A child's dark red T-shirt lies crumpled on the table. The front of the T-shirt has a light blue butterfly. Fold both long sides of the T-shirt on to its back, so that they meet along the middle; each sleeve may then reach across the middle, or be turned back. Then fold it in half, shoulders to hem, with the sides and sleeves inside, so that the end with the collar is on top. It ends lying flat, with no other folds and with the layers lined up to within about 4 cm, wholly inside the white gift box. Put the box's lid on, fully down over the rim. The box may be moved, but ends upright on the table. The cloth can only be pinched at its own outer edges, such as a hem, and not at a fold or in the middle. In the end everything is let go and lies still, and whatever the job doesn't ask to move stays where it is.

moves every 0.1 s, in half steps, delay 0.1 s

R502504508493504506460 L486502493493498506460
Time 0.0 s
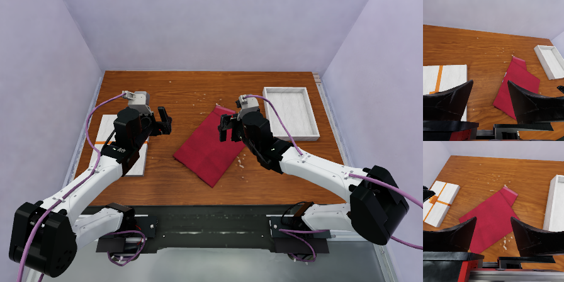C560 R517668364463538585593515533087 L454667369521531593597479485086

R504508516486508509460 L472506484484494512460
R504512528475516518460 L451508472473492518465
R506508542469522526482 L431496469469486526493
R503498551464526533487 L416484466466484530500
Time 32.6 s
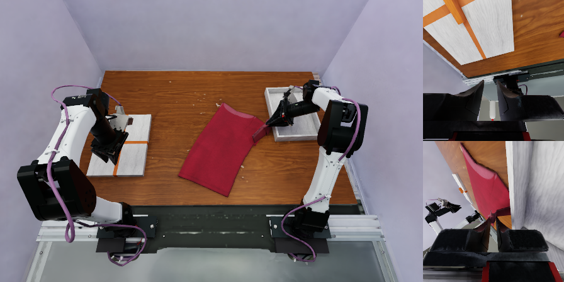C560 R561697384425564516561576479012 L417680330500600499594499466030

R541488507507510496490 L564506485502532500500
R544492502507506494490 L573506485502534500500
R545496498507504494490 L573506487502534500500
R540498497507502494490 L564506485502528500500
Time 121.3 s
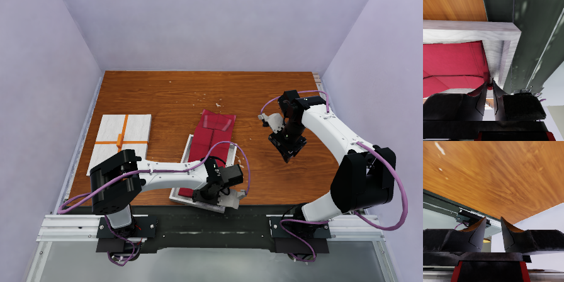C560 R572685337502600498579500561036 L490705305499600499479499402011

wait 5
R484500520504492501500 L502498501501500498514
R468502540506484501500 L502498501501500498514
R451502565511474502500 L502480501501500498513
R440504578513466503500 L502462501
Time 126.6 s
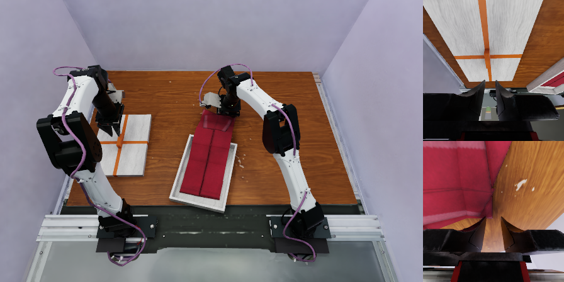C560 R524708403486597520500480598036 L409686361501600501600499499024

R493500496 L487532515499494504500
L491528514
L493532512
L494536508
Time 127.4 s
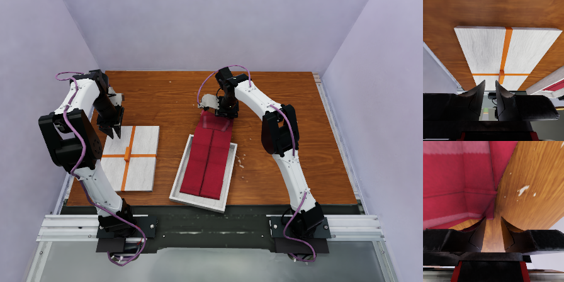C560 R522709402484597519498480598036 L408691362501600500600499503024

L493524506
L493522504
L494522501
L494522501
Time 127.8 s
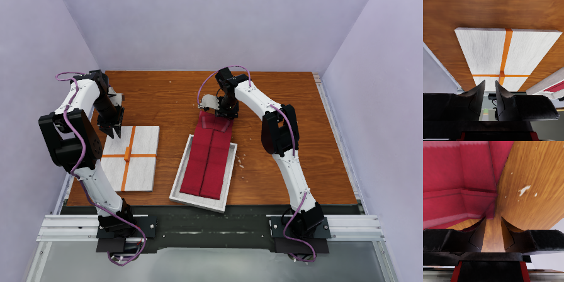C560 R522709401484597519498481598036 L407692363501600501600499503024

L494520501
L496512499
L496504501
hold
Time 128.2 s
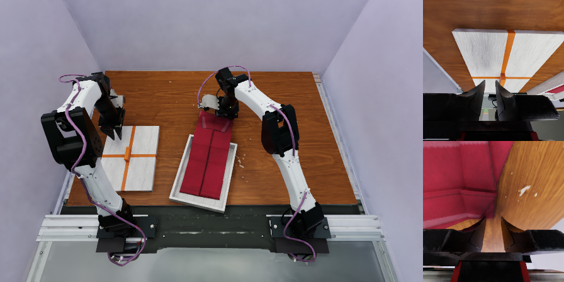C560 R522709401484597519498481598036 L407695363501600499600499503024

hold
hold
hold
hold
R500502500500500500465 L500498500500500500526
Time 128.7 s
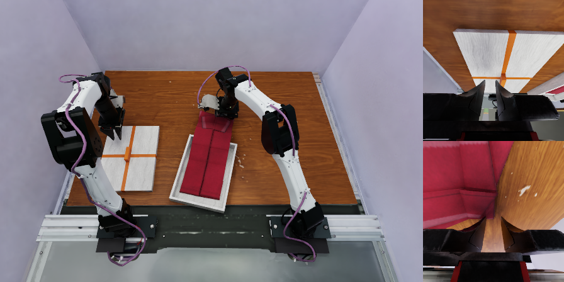C560 R522709401484597519498481598036 L407695363500600499600500503024

R500508500500500500465 L502498500500500500526
R500508500500500500476 L500498500500500500519
R500506502502500500490
R500504502502500500490
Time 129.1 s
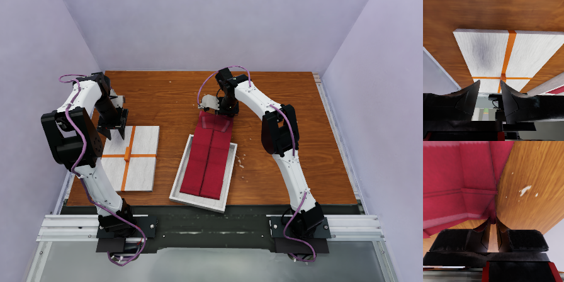C560 R522709402484597519498481598012 L407695363500600499600500503050

R500504500500500500490
R502504500
R502504500
R502504500
R501504498
R501504498
R501504498
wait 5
R498486492505500497490 L512496483
R499468486513500495490 L527496465
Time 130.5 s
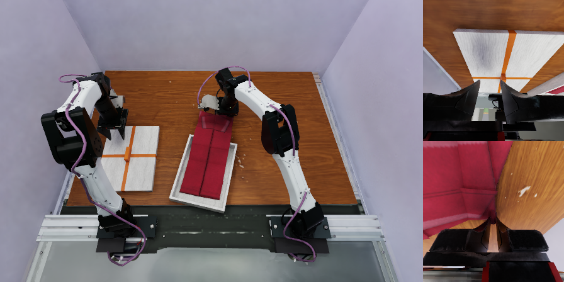C560 R522710402484597519498480598012 L407695363500600499600500503050

R497442478522500491490 L543494439
R491416479532500488490 L554486424
R485394489540500489490 L558478431508502500500
R481374496549502491490 L546492452508502500500
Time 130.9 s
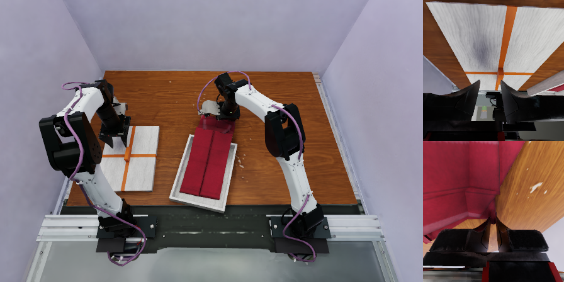C560 R523707394489597521495478597012 L411696353501600496600500504050

R484366500554504492490 L534514470506500501500
R489372498554506492490 L524530480
R490380490554508494490 L518534488
R489388480554510494490 L514524497
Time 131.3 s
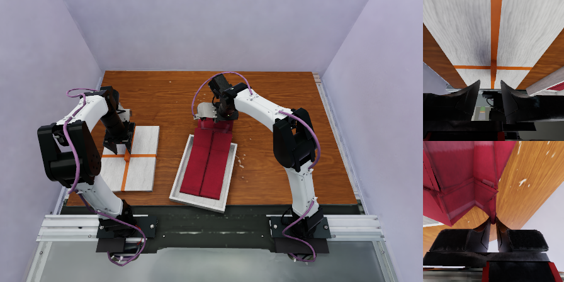C560 R521692388493592539489461591012 L416698347500600496600500504050

R488388474554510496490 L509518504506500501500
R488404491545510500490 L509512502506502501500
R487404489546510502490 L510514498
R489408480548512501490 L509514496
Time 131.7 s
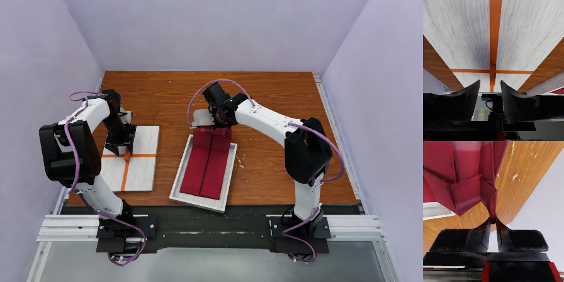C560 R518684381496586551485449585012 L416700348500600498600500504050

R491408461549512499490 L509514496
R487416472544510502490 L509512496
R483412471546510506490 L509514494
R488416468546514506490 L509516494
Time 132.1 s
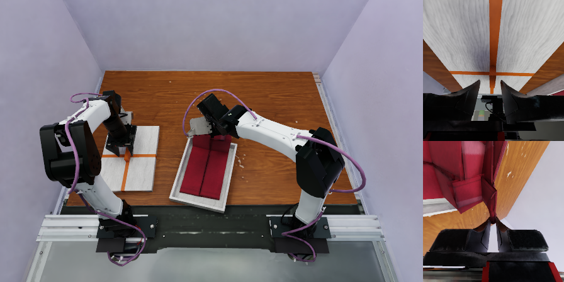C560 R516678373497578562482439577012 L416702348500600500600500504050

R491418453548514503490 L510518491
R490424465542514505490 L510516491
R487424462545514506490 L508518492
R492426459546516506490 L508520492
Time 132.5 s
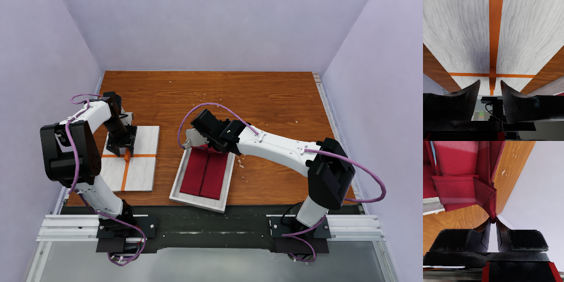C560 R514672363498570572479430568012 L416703348500600500600500504050

R493428442548516505490 L508522492
R494432456543514507490 L510520491
R494442454541514509490 L510518491
R497452451542518511490 L510516490
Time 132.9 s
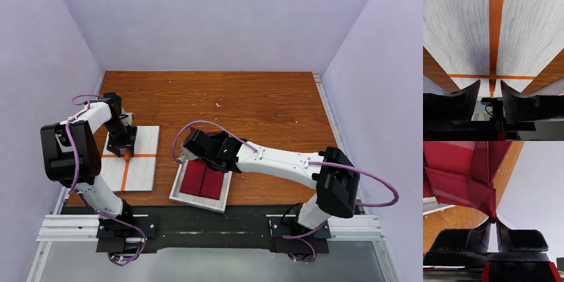C560 R511668352498559581476421557012 L416704349500600502600500504050

R495464435543518509490 L509516488495502497500
R493464450537516510490 L509514488493502497500
R497474451533518511490 L510514490495502497500
R505488450531520509490 L508512490
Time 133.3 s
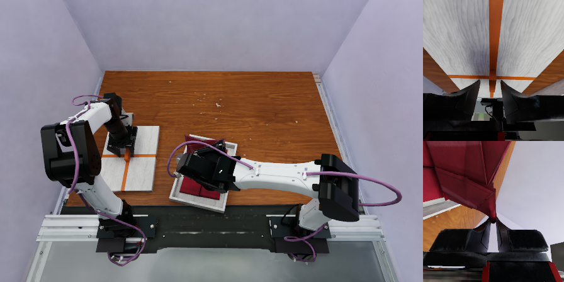C560 R508668342497550587478415548012 L416705348500600501600500504050

R506502437532522507490 L506508492
R499522426528522506490 L503502497
R500532430524524507490
R503524442523526511490
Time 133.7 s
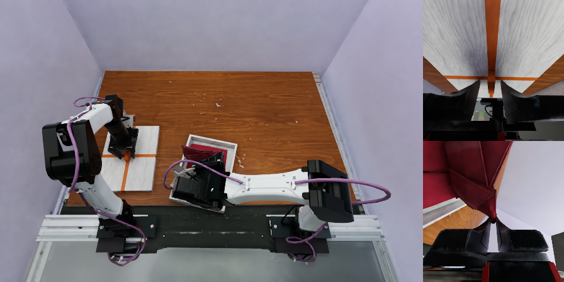C560 R507675331502545589480413544012 L417706347500600499600500504050

R496518446521524518490
R492518446519522520490
R493510461519518518490
R491516463518516514490
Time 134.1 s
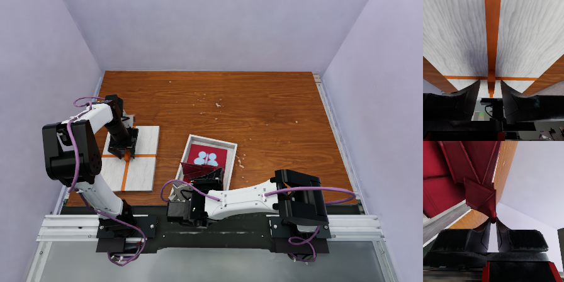C560 R507682322508544589486412545012 L417706347500600499600500504050

R490522465518514514490
R485528462515512513490
R483532463513508513490
R485518473511506512490
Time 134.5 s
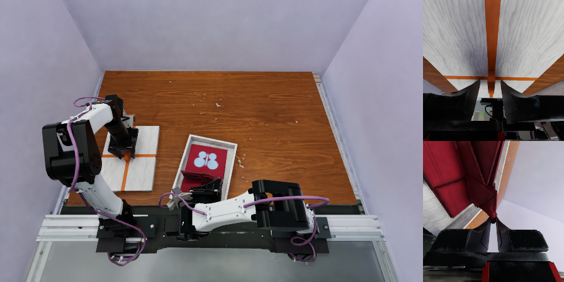C560 R507690315512541590493410542012 L417706347500600499600500504050

R485512479505506511490
R483508481503506512490
R481510482500504508490
R483510481501502506490
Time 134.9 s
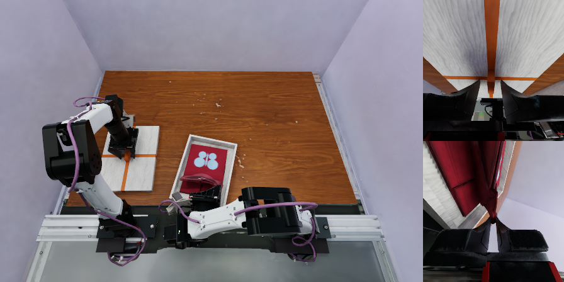C560 R506694312513543589498410543012 L417706347500600499600500504050

R484508483497500505490
R482504486495500505490
R481502488494500508490
R478504487492498508490
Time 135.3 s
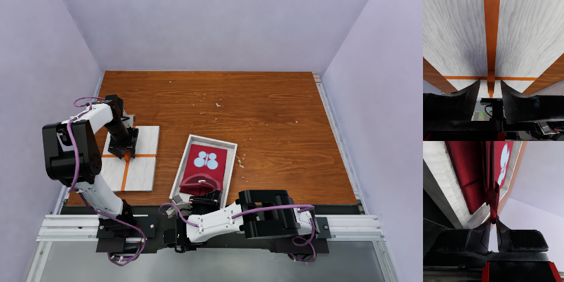C560 R507697309514547587499412548012 L417706347500600499600500504050

R476504485490498509490
R477498489494496508490
R480492494497496507490
R481486498501496506490
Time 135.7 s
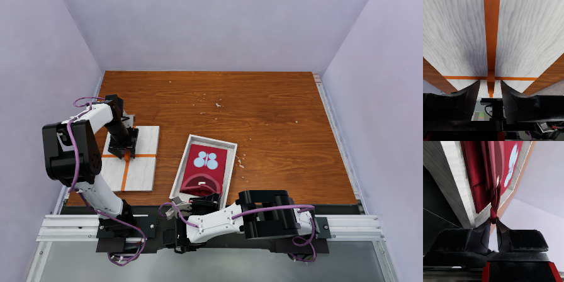C560 R506700307514552584500415553012 L417706347500600499600500504050

R484482500503498505490
R484480502505498505490
R484478502506498507490
R484480502506498507490
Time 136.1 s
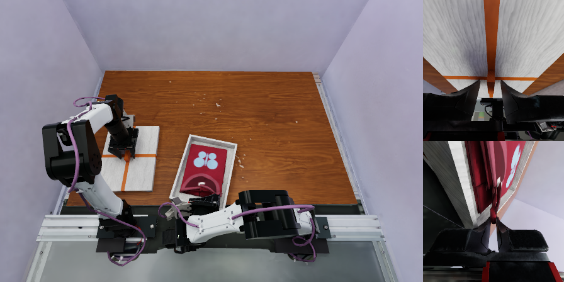C560 R506700307514553584500416554012 L417706347500600499600500504050

R486480501505498505490
R488482503505498505490
R495484503507498503490
R499488504506498501490
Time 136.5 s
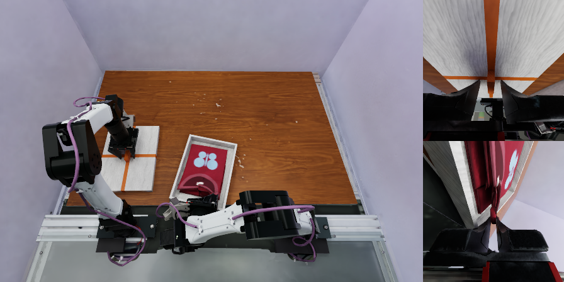C560 R504699307513553584501415553012 L417706347500600499600500504050

R499490504
R499494504
R499496502
hold
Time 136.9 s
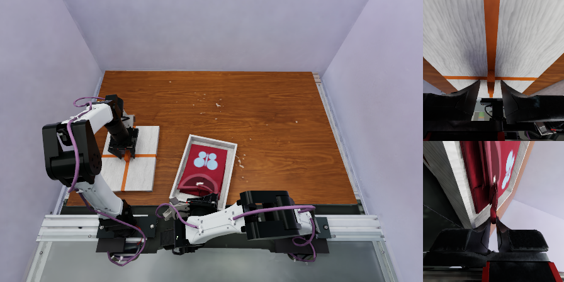C560 R504697307512551585501414552012 L417706347500600499600500504050

hold
hold
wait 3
R500502500498500500516 L500500500500500502460
R500502500498500500516 L500500500500500502460
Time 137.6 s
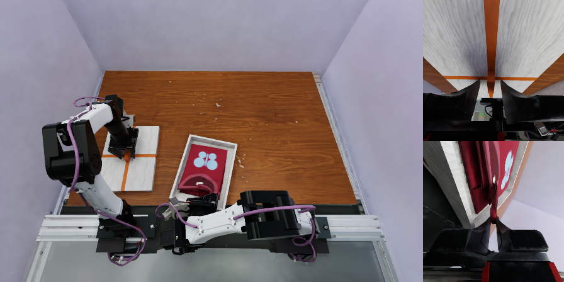C560 R504697307512551585501414551012 L417706347500600499600500504040

R500502500498500500515 L500500500500500502461
L498500500500500502487
R502504500 L496500501500500502487
R502504500 L498500500500500502487
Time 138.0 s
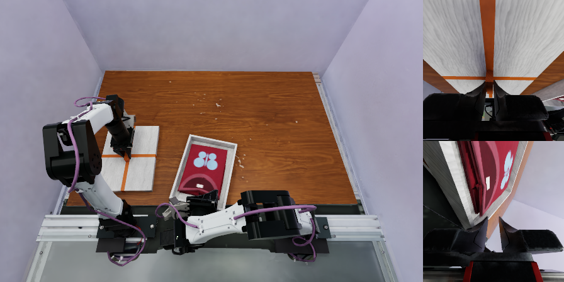C560 R504697307512551585501414551026 L417706347501600499600499503014

R502504500
R499496486
R495486470
R497468451
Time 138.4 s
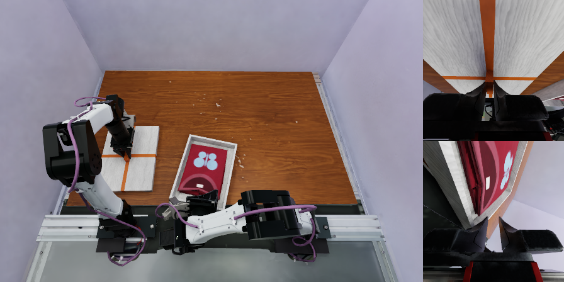C560 R504696307511551585502414551026 L417706347501600499600500503014

R499452434496504499500
R528446444482512502500
R557444462468520503500
R582442481456526506500
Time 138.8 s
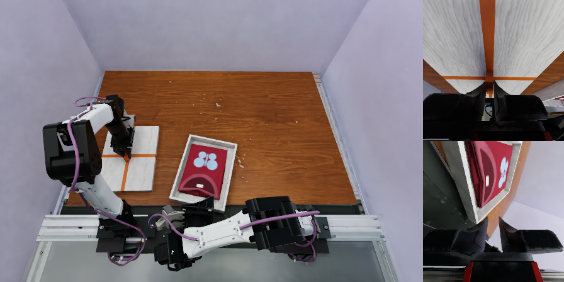C560 R501688298507555583506417555027 L417706347500600499600500503014

R592438491448528508500
R600454497446528504500
R604472497445526500500
R607496494444524497500
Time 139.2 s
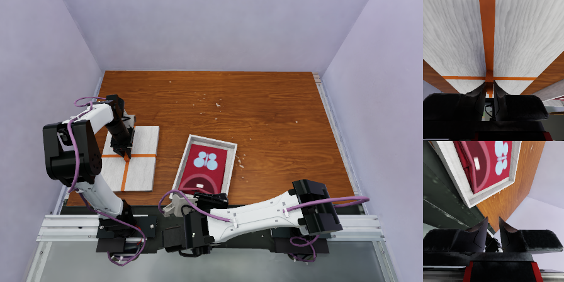C560 R512676299507573568525433570027 L417706347500600499600500503014

R609510491442522497500
R609520491440520499500
R606524490439518504500
R602526489438516506500
